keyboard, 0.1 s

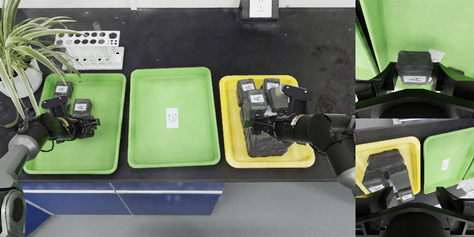R 219 673 338, -25 86 45, -95 -30 4, 85. L -291 807 402, 12 89 44, -96 21 -16, 53. Camera 896, -1 88 48, 100 1 0

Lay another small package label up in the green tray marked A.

R> d8 f2 s5 i1 q1 l3 L> a6 f9 s3 e2 j2 x41
